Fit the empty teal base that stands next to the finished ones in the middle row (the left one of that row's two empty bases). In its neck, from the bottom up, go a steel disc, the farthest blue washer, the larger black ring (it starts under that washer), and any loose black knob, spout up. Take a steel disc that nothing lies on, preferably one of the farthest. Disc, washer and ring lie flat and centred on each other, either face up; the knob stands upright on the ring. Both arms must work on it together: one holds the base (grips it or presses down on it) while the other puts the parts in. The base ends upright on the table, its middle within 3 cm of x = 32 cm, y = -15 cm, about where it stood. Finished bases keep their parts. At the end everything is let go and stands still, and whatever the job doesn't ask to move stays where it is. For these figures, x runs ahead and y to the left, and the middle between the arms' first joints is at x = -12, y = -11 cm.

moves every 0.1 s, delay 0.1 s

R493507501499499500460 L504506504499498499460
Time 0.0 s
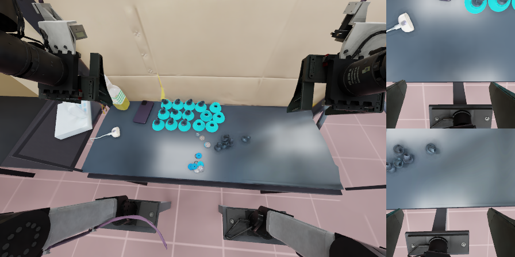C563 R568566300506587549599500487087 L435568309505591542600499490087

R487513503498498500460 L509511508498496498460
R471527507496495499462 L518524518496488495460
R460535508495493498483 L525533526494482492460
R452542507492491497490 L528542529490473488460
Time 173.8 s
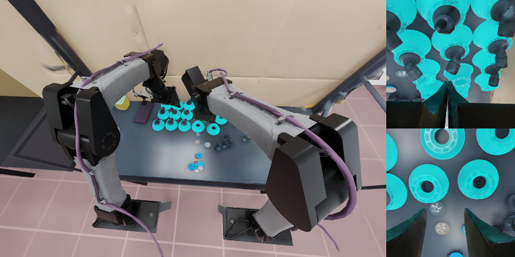C563 R510622327515591540592502460039 L481625342525596510524484596000

R488516479477532516500
R489517481479531515500
R491520483482527513500
R492521483483524511500
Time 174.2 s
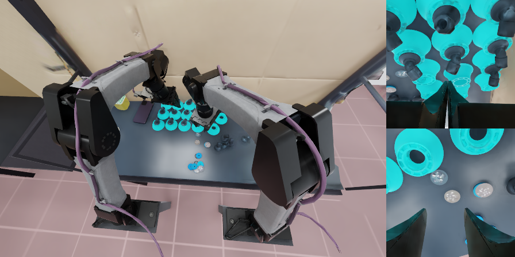C563 R508627320509599513577501436039 L481625342525596510524484596000

R494522483486518509500
R497525481488515506500
R501524480490510503500
R503522483493507501500
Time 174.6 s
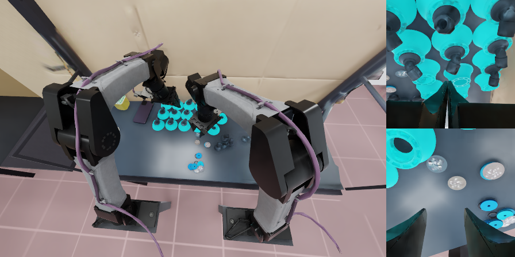C563 R506632315502600502567500426039 L481625342525596510524484596000

R504516489496504500500
R505512492497503499500
R505509494497502499500
R506508494497502499500
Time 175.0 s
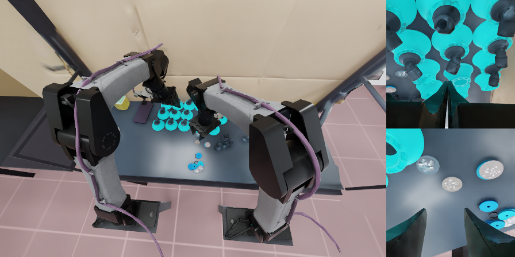C563 R505634314501600501565500424039 L481625342525596510524484596000

R506508495497502499500
R506508495497501499500
R505507495
R503506497
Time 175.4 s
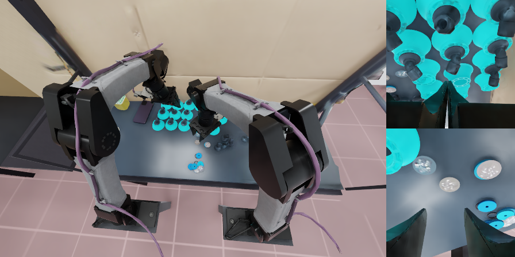C563 R506635313502600499565498424039 L481625342525596510524484596000

R502504499
R502502500
R502502500
R502502500
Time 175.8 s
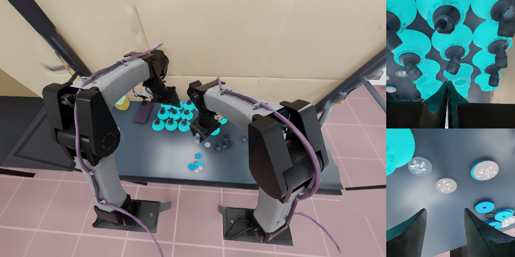C563 R506635312502600499564498424039 L481625342525596510524484596000

hold
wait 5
R499507499
R499514498
R499520496
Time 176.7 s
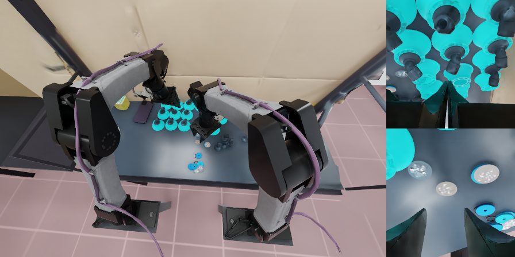C563 R506638313502600499564498423039 L481625342525596510524484596000

R499522495
R499517496
R498511497
R498506498
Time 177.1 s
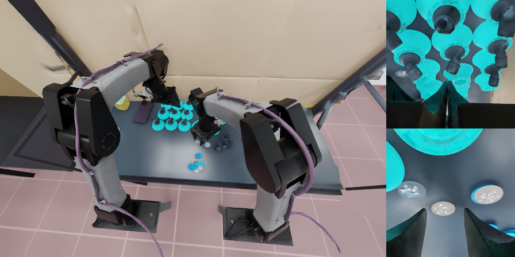C563 R507644312502600498564497423039 L481625342525596510524484596000

R497504499
R498502498
R498502498
R498502498
R498502498
R498502498
R498502498
R498502498
R498502498
R498502498500500500480
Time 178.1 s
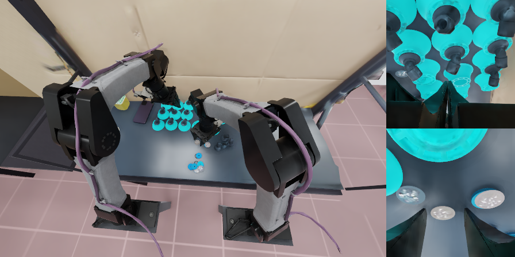C563 R507645312502600498564497423039 L481625342525596510524484596000

R498502498500500500480
R498502498500500499488
R498502498
R499502498
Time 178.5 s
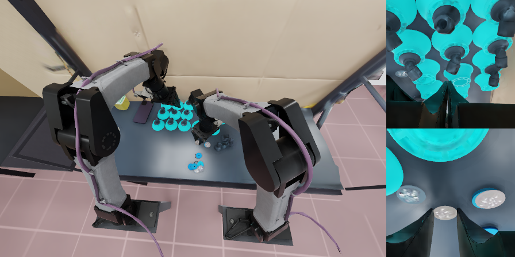C563 R507645312502600498564498423023 L481625342525596510524484596000

hold
R499497504501501500506
R498492509503501501500
R497485508
R496479508
R496468508 L506500501
R495457510504501501500 L511500501
R497452516505508502500 L523500502
R499448523508516504500 L536500503
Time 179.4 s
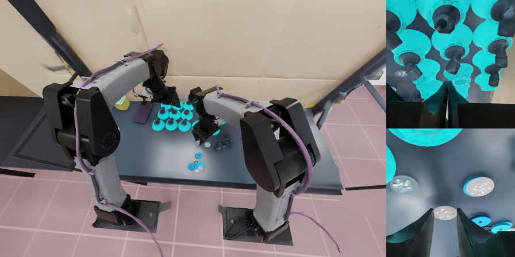C563 R507640311504600493563492423023 L482624342525596511524483596000

R504456532510527505500 L549503503
R507464538511535506500 L553507503
R508472541511541506500 L546515503499497501500
R508476542510543507500 L537521504499496501500
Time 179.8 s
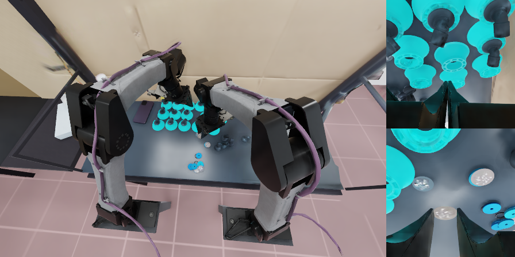C563 R513635318501600496538496407023 L499625342526596510526483595000

R507478544511541507500 L525524505499496501500
R507481543510539506500 L519523506500496501500
R508485544508528505500 L513518505500497501500
R508490545507519504500 L509515503
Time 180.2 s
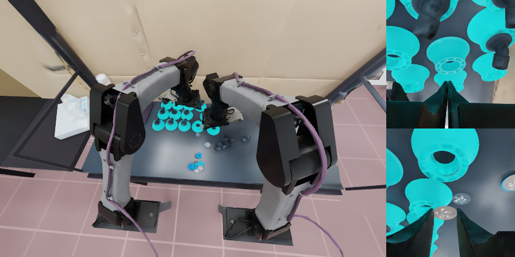C563 R518634327498600503501503400023 L506631342526596510524483596000

R508497543505511503500 L506512502
R507502536503506502500 L503510502
R503498528503502502500 L503509501
R501492522503501501500 L503509501
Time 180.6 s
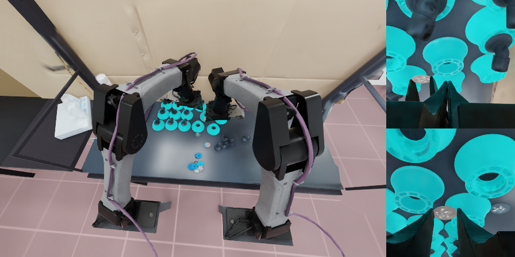C563 R522638337497600505491505400023 L507632343526596510524483596000

R499488515504500501500 L503509501
R499487511504500501500 L503508501
R499488508 L502506501
R499489507 L502502502
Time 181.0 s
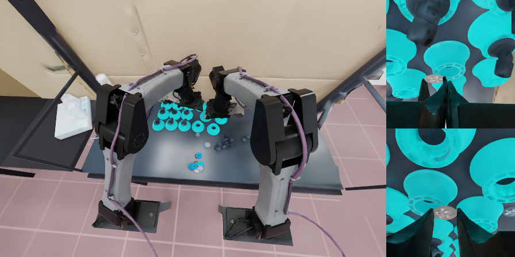C563 R522637339497600506491506401023 L507634342525596509524485596000

R499488507 L501499503
R499489507 L501498502
R499490507
R500492505
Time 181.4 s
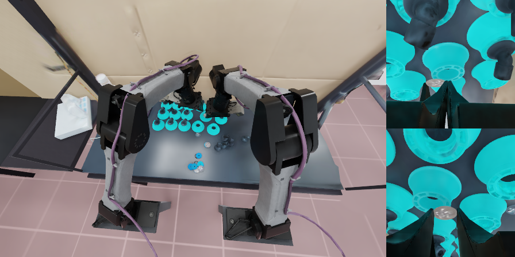C563 R522636341496600508491508401023 L507634343525596510523484596000

R500495502
R500497501
R500498500
R500498500
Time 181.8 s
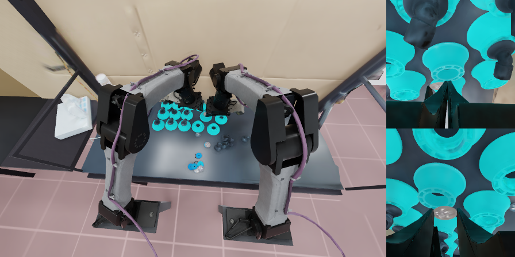C563 R522635341496600508491508401023 L508634343525596510523484596000

R500498500
hold
R500498500
R500498500
hold
hold
hold
R500498500
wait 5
L499505499
L498510498
L497511495
R500500502 L495515491497500502500
R500502504 L495514492497500502500
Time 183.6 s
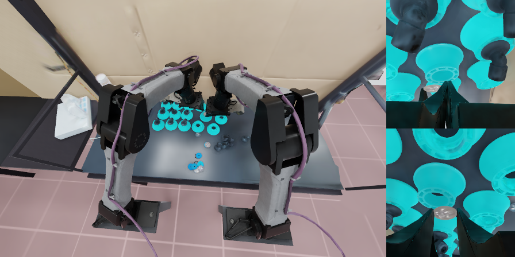C563 R522635341496600508491508401023 L508635344526596513523481596000

R500502504 L495513492497500502500
R501503506 L495514491497500502500
R501506507 L495515491496500502500
R501508507 L495514491496500503500
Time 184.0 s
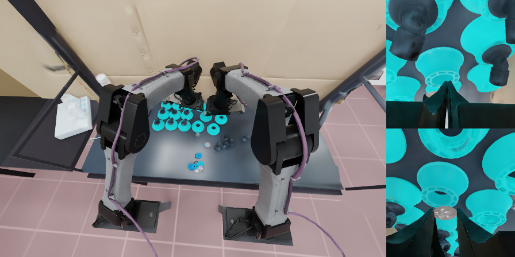C563 R522634343496599510490510401023 L508636344526596513523481595000

R500512505 L495515491496500503500
R500517504497499500500 L494517491495500503500
R500518502496499499500 L494517491495500503500
R500520500496499499500 L494517491495500503500
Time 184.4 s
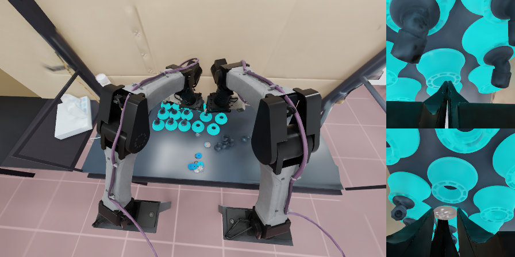C563 R522632345495599512491512401023 L508637344526596512523482596000

R500520499496500499500 L494514491496500503500
R500520498496500499500 L495513492496500503500
R500520497495500499500 L495512491496500503500
R500520497495500499500 L495512491496500502500
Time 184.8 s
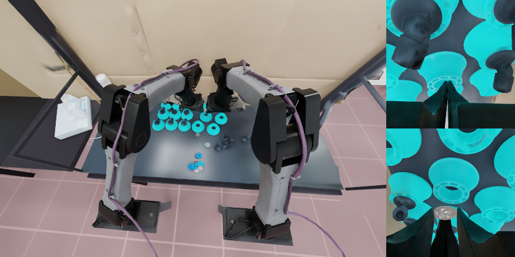C563 R522633345495599511491511401023 L508638344525596512523482596000

R500517498496500499500 L495511492496500502500
R500509500 L496508494497500502500
R499502501 L498504497
L498504498
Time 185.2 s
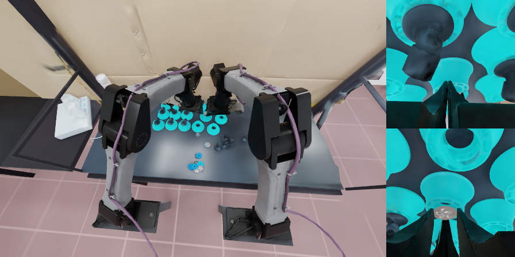C563 R522637344496600508491507401023 L507640343524596510523484596000

L498503498
L498503498
L498503498
L498503499
L498503499
L499503499
L499503499
L499503499
L499503499
L499503499
L499503499
L499503499
L499502499
L499502499
L499502499
R500500499 L499502499
R500500498 L499502499
R500500498 L499502499
R501500498 L499502499
R501500498 L499502499
R501500498 L499502499
R501500498 L499502499
R501500498 L499502499
R501500497 L499502499
R501500498 L499502499
R500500497 L499502499
R500500498 L499502499
R501500498 L499502499
R501500498 L499502499
R501499498 L499502499
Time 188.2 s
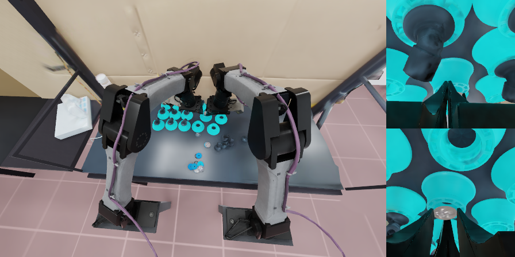C563 R522638344496600507491507401023 L507640343524597510523484596000

L499502499
R500497500 L499502499
R500497500 L499502499
R500497500 L499502499
R500497500 L499502499
R500497501 L499502499
R500497501 L499502499
R500498501 L499502499
R500497501 L499502499
R500498501 L499502499
R500498501 L499502499
R500498501 L499502499
R499498501 L499502499
R499499502 L499502499
R499499502 L499502499
R499499502 L499502499
R499499502 L499502499
R499499502 L499502499
R500499502 L499502499
R500499502 L499502499
R500499502 L499502499
R499499502 L499502499
R499499502 L499502499
R500499502 L499502499
R500499502 L499502499
R500499502 L499502499
R499499502 L499502499
R500499502 L499502499
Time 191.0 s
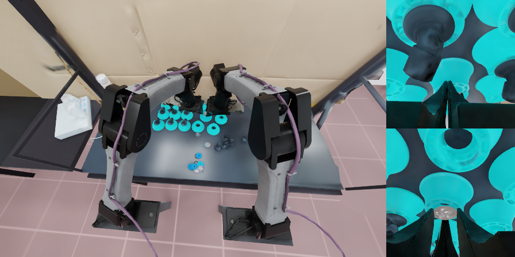C563 R522638344496600508491507401023 L507640343524597510523484596000

L499502499
L499502499
L499502499
R499501500 L499502499
L499502499
L499502499
L499502499
L499502499
L499502499
L499502499
L499502499
L499502499
L499502499
L499502499
R500501500 L499502499
R499502500 L499502499
L499502499
L499502499
R500502499 L499502499
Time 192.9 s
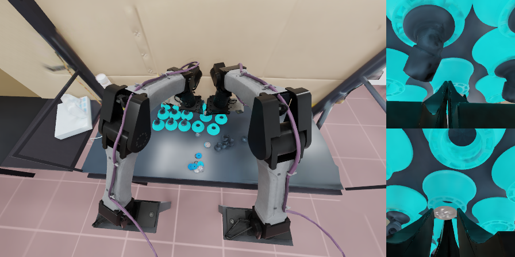C563 R522637344496600508490508401023 L507640343524597510523484596000

R499502499 L499502499
R499502499 L499502499
R500502499 L499502499
R500502499 L499502499
R499502499 L499502499
R500502499 L499502499
R500502499 L499502499
L499502499
R500502499 L499502499
L499502499
L499502499
L499502499
L499502499
L499502499
L499502499
L499502499
L499502499
L499502499
L499502499
L499502499
L499502499
L499502499
L499502499
R499500499 L499502499
L499502499
L499502499
L499502499
L499502499
L499502499
L499502499
L499502499
L499502499
L499502499
R500500500500500500514 L499502499
R500500500500500500510 L499502499
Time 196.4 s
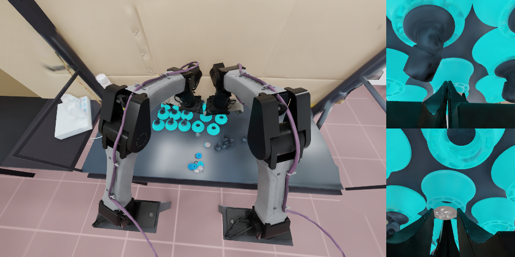C563 R522637344496600508491508401027 L507640343524597510523484596000

R500500500500500500505 L499502499
L499502499
L499502499
L499502499
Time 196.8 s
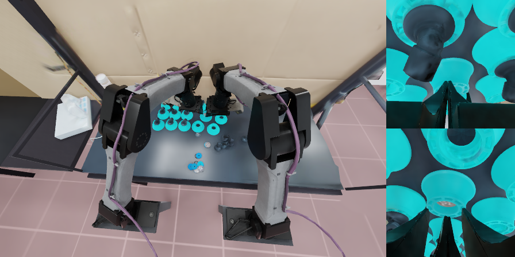C563 R522637344496600508491507401033 L507640343524597510523484596000

L499502499
L499502499
L499502499
L499502499
L499502499
L499502499
L499502499
L499502499
R500492495 L499497500501500500500
R499484491 L500492501502500499500
R496477478501500500505 L498484501
R492468466502500501505 L497476501
R488467451504499501500 L493462501
R486471443506499502500 L493448506504500498500
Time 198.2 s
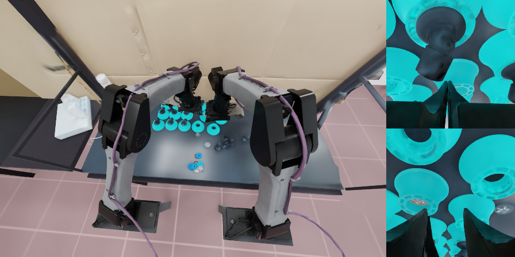C563 R520635332497600503492503400037 L505640338520598503524492597000

R488482449505484500500 L495445516509501494500
R491490460503470499500 L493447523513501492500
R494495472503456497500 L492456521512500492500
R495495474503448497500 L494459518512501492500
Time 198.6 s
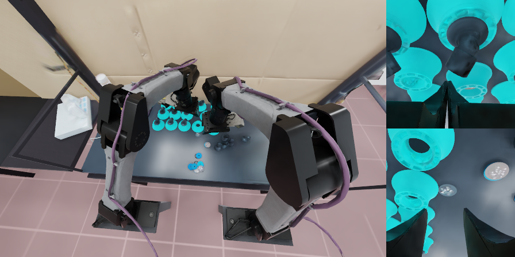C563 R515633317498600502514502401037 L500638338518598500524495597000

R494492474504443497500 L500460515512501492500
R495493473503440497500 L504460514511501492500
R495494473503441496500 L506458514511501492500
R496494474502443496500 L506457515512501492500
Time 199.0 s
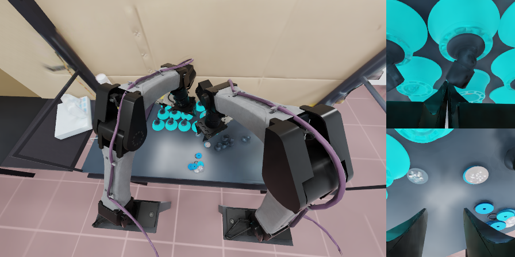C563 R510634311499600502565502424037 L499638338518598501524495597000

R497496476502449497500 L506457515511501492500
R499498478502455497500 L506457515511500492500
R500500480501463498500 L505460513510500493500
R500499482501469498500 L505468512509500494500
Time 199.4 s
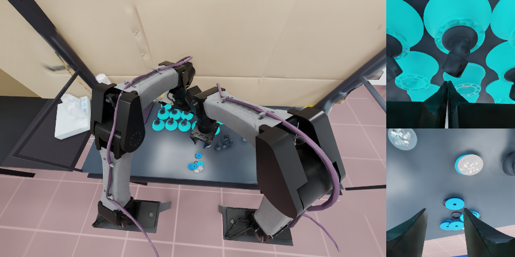C563 R505636303503600501592498461037 L499633340520598506524489596000

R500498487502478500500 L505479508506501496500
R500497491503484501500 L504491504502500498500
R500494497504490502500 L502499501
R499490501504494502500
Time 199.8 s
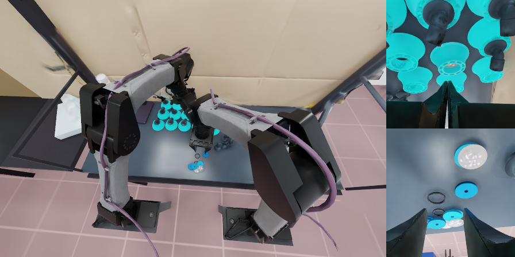C563 R505638298505600499598495478037 L500627342524596511524483596000

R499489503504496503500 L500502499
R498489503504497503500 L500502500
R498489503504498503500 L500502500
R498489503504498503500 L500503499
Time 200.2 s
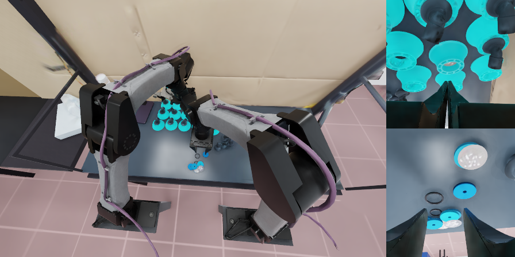C563 R505638298505600500598495480037 L501627343525596511524483596000

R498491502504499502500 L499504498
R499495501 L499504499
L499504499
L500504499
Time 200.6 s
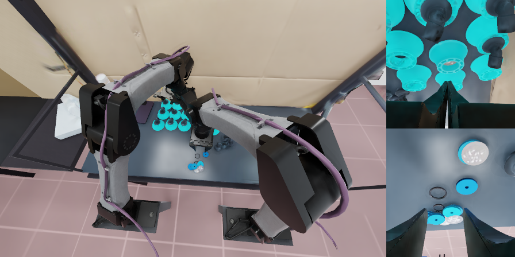C563 R504635298503600503598498481037 L501627342524596511524483596000

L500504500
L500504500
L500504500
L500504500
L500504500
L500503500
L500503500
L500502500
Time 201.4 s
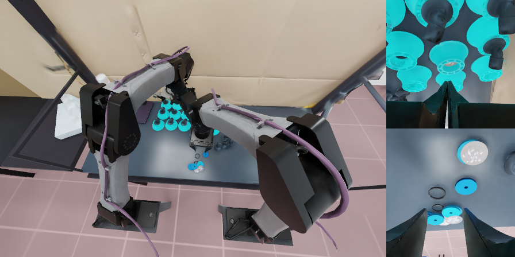C563 R504635298503600503598497481037 L501628342524596510524484596000

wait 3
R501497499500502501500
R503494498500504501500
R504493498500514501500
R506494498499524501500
